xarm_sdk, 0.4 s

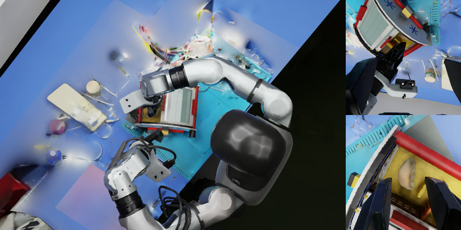R 312 12 99, -2 27 -96, 81 -56 -17, 34. L 244 102 225, 12 -39 -91, 37 87 -32, 73. Camera 130 154 1206, 10 -15 -98, -84 -55 0
right.set_servo_cartesian([311.7, 11.9, 99.4, -170.0, -11.8, 53.5])
right.set_gripper_position(354)
left.set_servo_cartesian([243.6, 101.8, 225.5, -160.4, 14.6, 162.0])
left.set_gripper_position(755)

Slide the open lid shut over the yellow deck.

right.set_servo_cartesian([309.1, 13.5, 121.3, -168.7, -11.9, 53.3])
right.set_gripper_position(356)
left.set_servo_cartesian([243.7, 101.7, 225.5, -160.5, 14.7, 161.9])
left.set_gripper_position(762)
